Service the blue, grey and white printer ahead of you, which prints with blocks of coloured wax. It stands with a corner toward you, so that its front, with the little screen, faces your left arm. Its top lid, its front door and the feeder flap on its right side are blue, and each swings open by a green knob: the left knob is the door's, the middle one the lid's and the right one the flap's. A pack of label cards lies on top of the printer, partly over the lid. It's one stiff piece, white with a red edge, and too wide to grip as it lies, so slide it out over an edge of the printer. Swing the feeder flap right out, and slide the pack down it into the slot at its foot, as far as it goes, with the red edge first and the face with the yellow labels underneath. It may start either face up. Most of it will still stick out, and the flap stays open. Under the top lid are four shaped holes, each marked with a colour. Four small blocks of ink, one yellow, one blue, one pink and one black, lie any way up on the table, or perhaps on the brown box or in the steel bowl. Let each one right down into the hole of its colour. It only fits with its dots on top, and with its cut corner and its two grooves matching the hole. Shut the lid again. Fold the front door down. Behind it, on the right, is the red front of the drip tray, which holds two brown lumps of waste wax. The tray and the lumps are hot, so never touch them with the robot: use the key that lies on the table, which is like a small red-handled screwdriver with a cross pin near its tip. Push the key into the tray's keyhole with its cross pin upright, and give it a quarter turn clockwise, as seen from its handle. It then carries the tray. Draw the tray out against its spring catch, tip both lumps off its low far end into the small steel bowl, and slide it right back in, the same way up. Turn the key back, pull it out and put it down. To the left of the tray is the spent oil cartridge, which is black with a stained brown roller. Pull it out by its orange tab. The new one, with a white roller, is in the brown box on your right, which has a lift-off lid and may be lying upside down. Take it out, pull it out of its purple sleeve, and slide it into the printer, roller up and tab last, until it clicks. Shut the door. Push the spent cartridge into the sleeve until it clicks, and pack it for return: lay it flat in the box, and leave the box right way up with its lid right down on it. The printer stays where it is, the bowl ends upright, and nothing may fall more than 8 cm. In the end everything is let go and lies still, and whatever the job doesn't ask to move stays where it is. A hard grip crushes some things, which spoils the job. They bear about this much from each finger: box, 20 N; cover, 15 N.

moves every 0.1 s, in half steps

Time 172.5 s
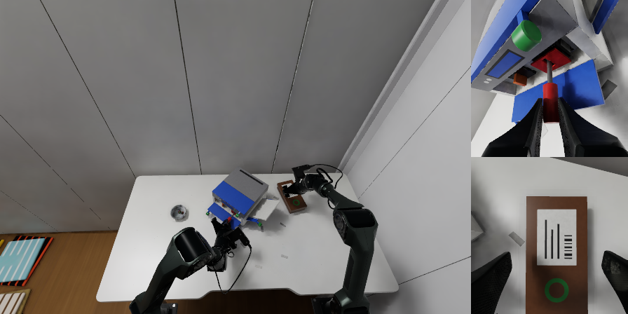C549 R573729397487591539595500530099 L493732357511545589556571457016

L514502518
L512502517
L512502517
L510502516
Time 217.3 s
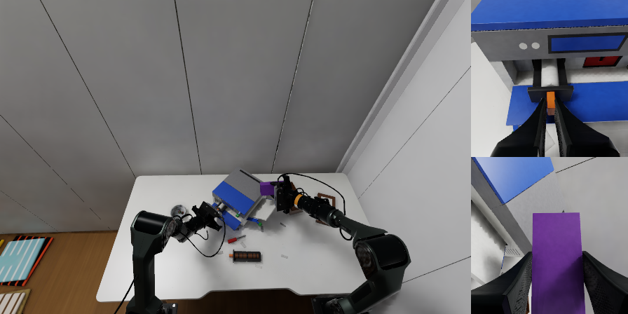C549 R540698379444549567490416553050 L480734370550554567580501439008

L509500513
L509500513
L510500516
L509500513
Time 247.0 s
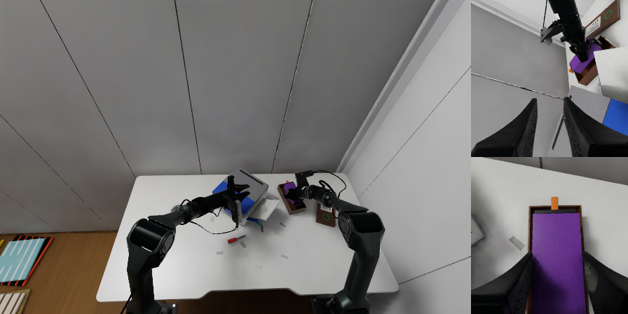C549 R574730396484583554596500528050 L515690373584519551509587452027

hold
R503508499
R506516496499500502490
R504528495
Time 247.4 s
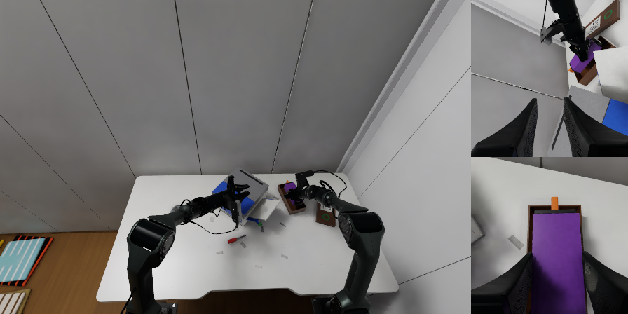C549 R574730395484583554596500529050 L515690373584519551509587452027

R504540497
R503546499
R502546501
R504540502
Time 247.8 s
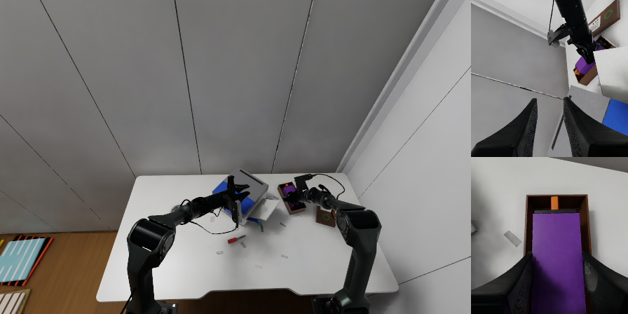C549 R574737395483583553596501530050 L515690373584519551509587452027

R504536502
R504530500
R505524498
R505518498
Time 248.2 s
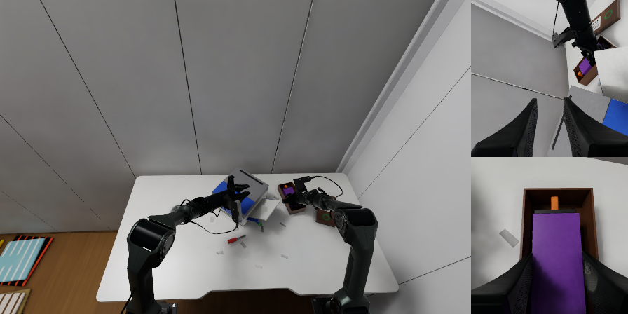C549 R574741395482582554595501530050 L515690373584519551509587452027

R505512498
R505510498
R505508498
R504508495
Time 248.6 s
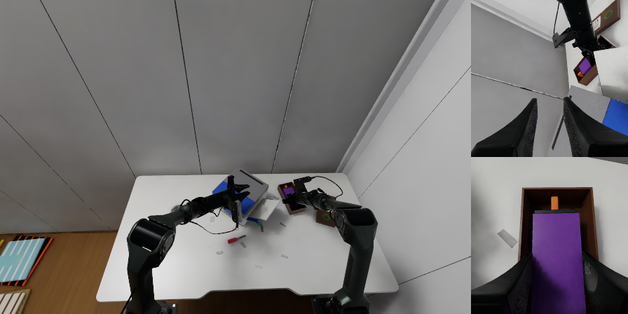C549 R574741396483582554596501529050 L515690373584519551509587452027

R504508497
R502506496
hold
hold
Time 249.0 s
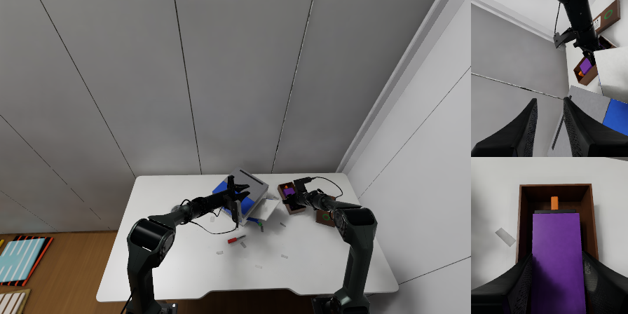C549 R574742395483582554596501528050 L515690373584519551509587452027

hold
R500500500498500499514
R500500500498500499507
R500480500
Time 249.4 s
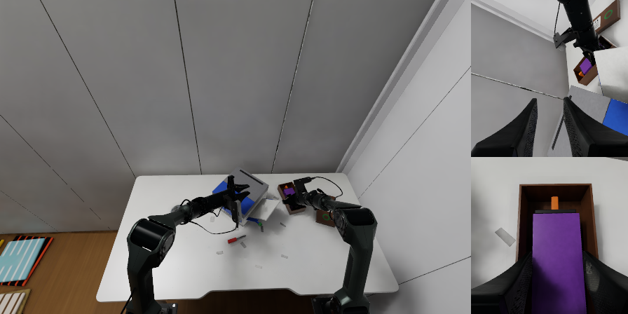C549 R574742395484583554596500528053 L515690373584519551509587452027

R500460500
R497444501
R496432503
R529442496496510503540
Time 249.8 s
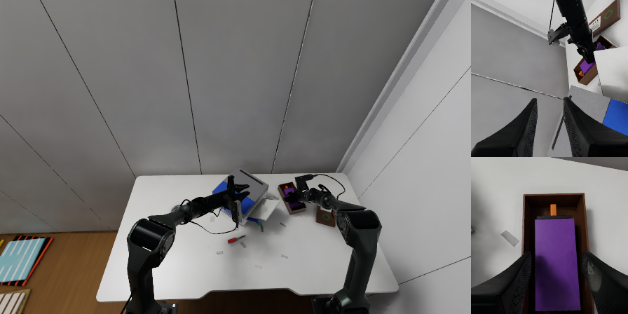C549 R575735395484583553596501527063 L515690373584519551509587452027

R562458487491522505540
R601472475485538504529
R624478464482546505509
R634488456482550500500
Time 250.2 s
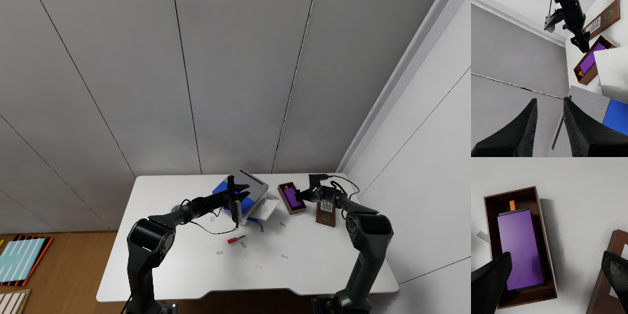C549 R591731391493586550600504506099 L515690373584519551509587452027

R635500449483550499500
R621518447484546497500
R605530448485542495500
R578530458488532497500
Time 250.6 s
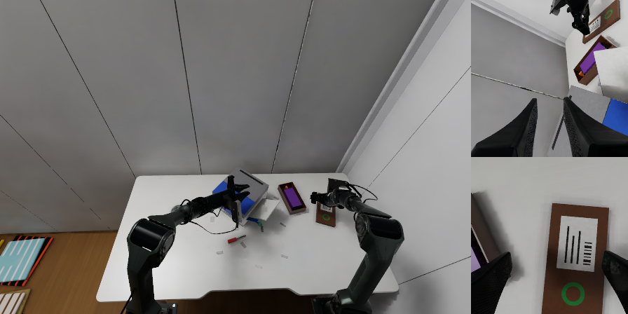C549 R611733384507590544598502479099 L515690373584519551509587452027

R558528466490524497500
R531520477493512497500
R515514487495506497500
R505508494
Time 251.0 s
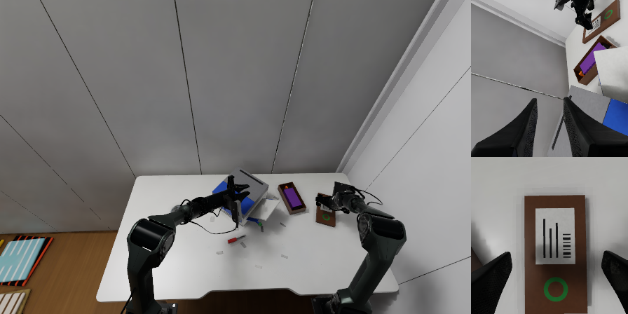C549 R617735381511591541596501471099 L515690373584519551509587452027

R502506496
R502506496
R502504496
R501504498
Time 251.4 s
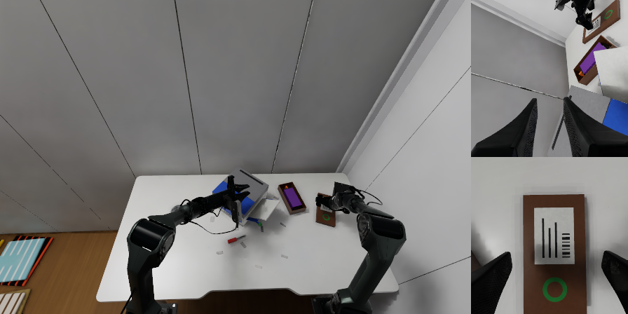C549 R617736381512591540596500471099 L515690373584519551509587452027

hold
hold
hold
hold
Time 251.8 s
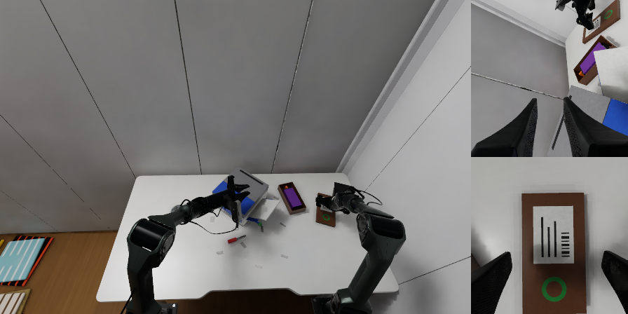C549 R617736380512591540596500471099 L515690373584519551509587452027

hold
hold
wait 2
R499510502
R499520502
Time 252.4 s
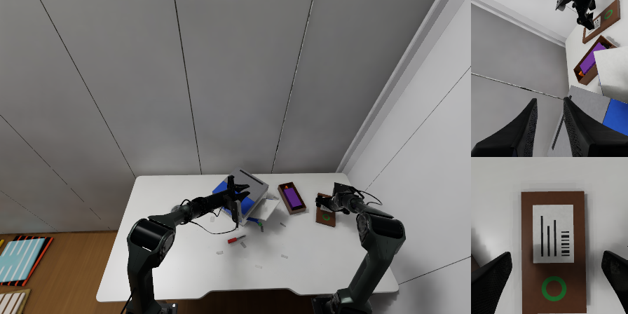C549 R617737380512591539596500471099 L515690373584519551509587452027

R498534504
R497540505
R497542505
R497540501
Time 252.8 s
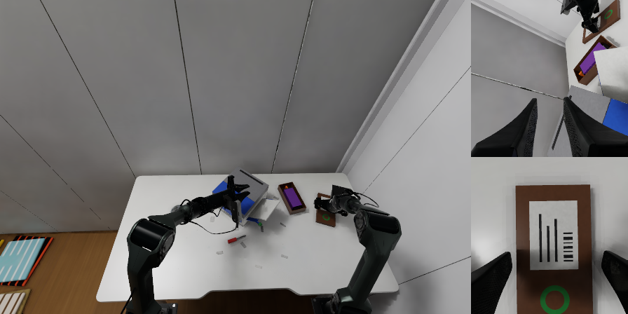C549 R617743381512591539596499471099 L515690373584519551509587452027

R497532501
R498524499
R498514499
R496508498
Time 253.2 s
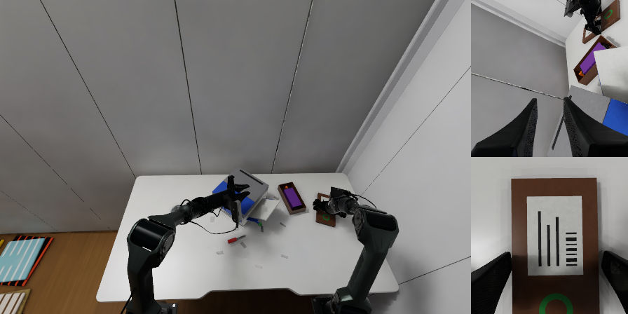C549 R617746381512591539596499471099 L515690373584519551509587452027

R496504498502498501495
R497504496501498503495
R497504496
R497504496
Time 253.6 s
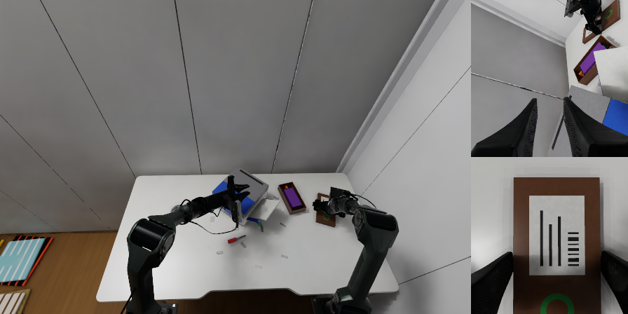C549 R617747381512591539596500472094 L515690373584519551509587452027

hold
hold
R502500501502500501495
R502500501500500500495
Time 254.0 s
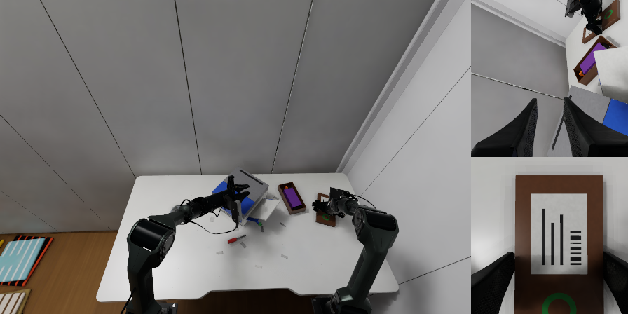C549 R616747381511591540596500473091 L515690373584519551509587452027

R500500500500500500495
R500500500500502500495
R500500500500502500495
R500500500500502500495
